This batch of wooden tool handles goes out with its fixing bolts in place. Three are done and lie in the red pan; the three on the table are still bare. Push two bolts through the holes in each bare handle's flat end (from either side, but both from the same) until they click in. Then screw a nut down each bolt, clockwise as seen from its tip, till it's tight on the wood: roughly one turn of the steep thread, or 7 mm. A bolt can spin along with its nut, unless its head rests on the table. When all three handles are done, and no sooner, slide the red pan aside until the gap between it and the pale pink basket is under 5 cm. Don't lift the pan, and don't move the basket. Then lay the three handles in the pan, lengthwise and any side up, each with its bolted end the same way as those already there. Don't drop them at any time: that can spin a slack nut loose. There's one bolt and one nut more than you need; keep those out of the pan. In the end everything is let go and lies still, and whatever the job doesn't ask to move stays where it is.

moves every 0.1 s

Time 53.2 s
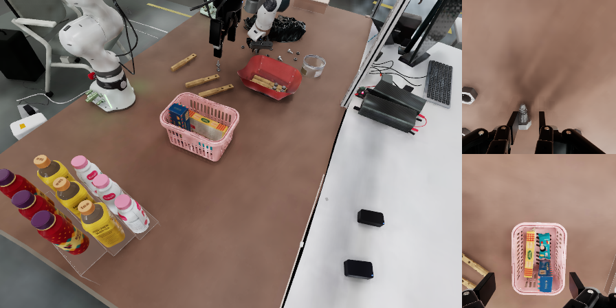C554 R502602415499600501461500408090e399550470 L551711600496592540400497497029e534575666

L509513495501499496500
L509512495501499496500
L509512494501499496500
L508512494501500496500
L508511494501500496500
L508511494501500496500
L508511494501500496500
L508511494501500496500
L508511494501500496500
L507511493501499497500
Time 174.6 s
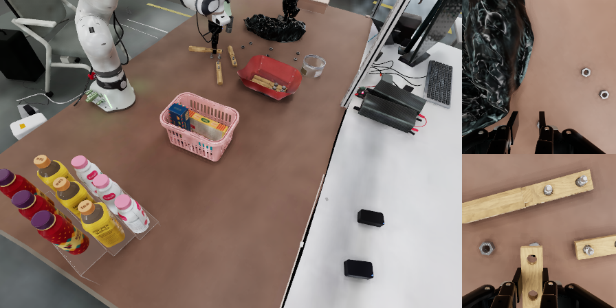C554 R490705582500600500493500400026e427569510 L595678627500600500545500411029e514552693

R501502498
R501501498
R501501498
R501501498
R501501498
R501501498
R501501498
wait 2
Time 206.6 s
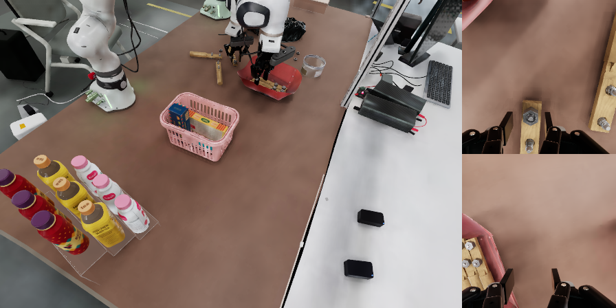C554 R545673475499600500425499433050e432566478 L520708566500600501403500476044e504570659

L499496497
L499497498
L500497499
L500497500
L500497500
L500497500
L500497500
L500497500
L500498500
L500498501
L500498501
L500498501
L500500501500500500460
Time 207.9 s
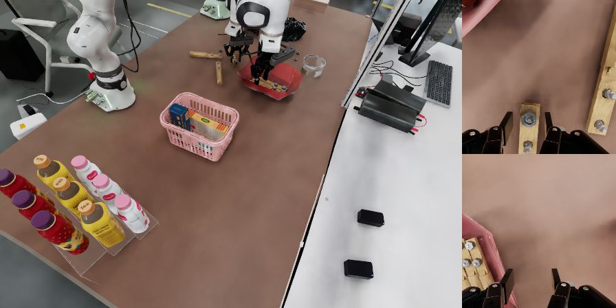C554 R545673475499600500425499433050e432566478 L520708565500600500403500475043e504570659

L500501502500500500460
L500501502500500500460
L500501502500500500474
L499503504501500500481
L498504506501501499481
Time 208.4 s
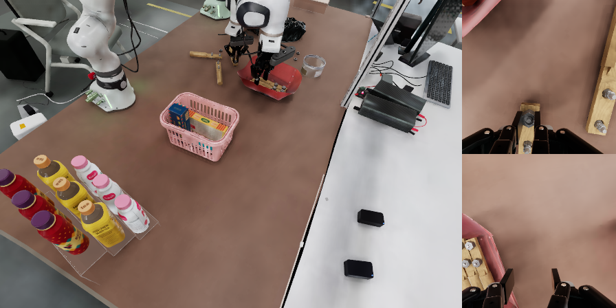C554 R545673475499600500425499433050e432566478 L520708565500600500403500475019e504570659

L496507509502501499481
L495509512503501499490
L495510512503521499490
L495510512503541500490
L495510512503557501490
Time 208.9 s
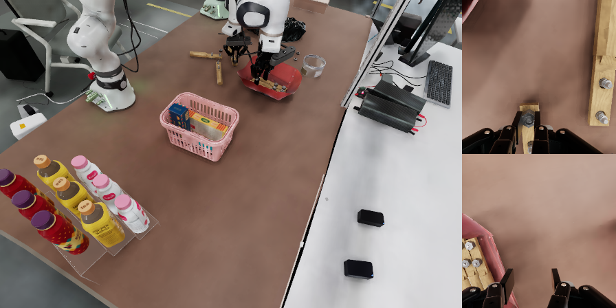C554 R545673475499600500425499433050e432566478 L520708565502600500400502497019e505570659

L496510513503565502490
L497510513503568502490
L498510513503569502490
L498510513503569502490
L498510513503569502490
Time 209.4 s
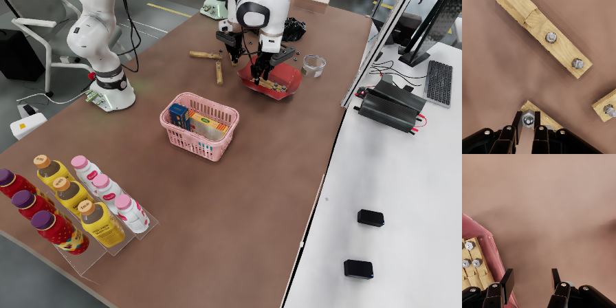C554 R545673475499600500425499433050e432566478 L519708566502600501432501573019e510570660

L498510512503570502490
L499510512503570502490
L499510511503570502490
L499510510503570503490e528506504
L499510509503549503490e523506502
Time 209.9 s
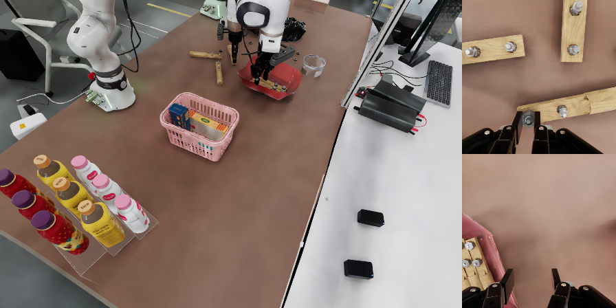C554 R545673475499600500425499433050e432566478 L519708567503600500511499599019e515570661

L499510508503529502490
L499510508503514502490
L498510508503508501490
L498510508503506501490
L498510508503505501490
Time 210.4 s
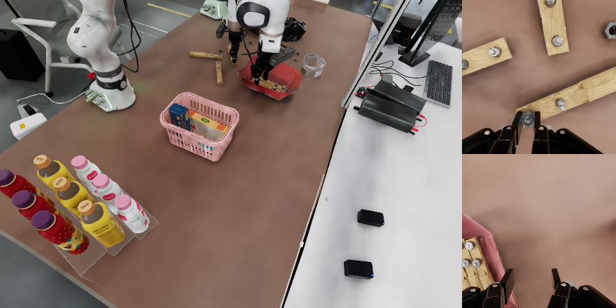C554 R545673475499600500425499433050e432566478 L519708567503600500526499597019e518570662

L498510508503505502490
L498510508503504502490
L498510508503504502490
L498510508503504502490
L498510508503504502490
L498510508503504502490
L498510508503504502490
L498510508503524502490
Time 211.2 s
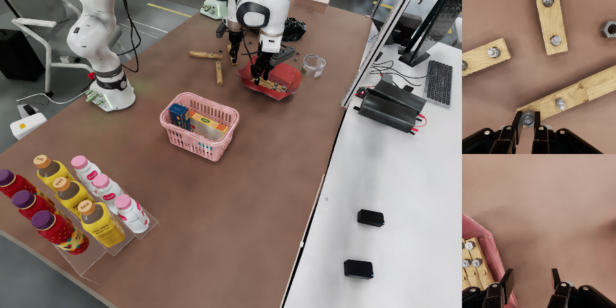C554 R545673475499600500425499433050e432566478 L519708567503600500530499595019e519570662

L498509509503543502490
L498510508503557502490
L499510508503562502490
L499510509504564502490
L499510509504565502490
